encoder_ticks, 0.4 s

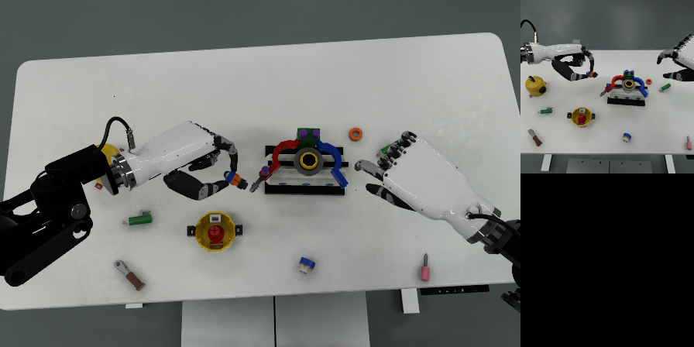R joints 73 -75 1 124 -103 -24 -1, 356 -125 308, 13 69 -71, 56 54 63, 31, tips -42 124 188, -44 174 205, -49 122 151, -69 128 142, -89 134 133. L joints -90 54 14 -100 49 -6 -14, 374 74 255, -29 -78 -55, 83 -49 27, 18, tips 37 101 197, 41 155 210, 44 111 155, 65 115 148, 87 119 142. Camera 158 27 959, 30 0 -95, 0 -100 0
2877,1193,2064,3455,881,1780,2038,31,-42,124,188,-44,174,205,-49,122,151,-69,128,142,-89,134,133,1021,2663,2208,909,2611,1978,1888,18,37,101,197,41,155,210,44,111,155,65,115,148,87,119,142

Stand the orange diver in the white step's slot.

2890,1233,2073,3443,846,1778,2032,28,-42,124,188,-44,175,205,-49,122,151,-69,128,142,-89,134,133,1019,2620,2189,943,2588,1972,1864,0,37,101,197,41,155,210,44,111,155,65,115,148,87,119,142
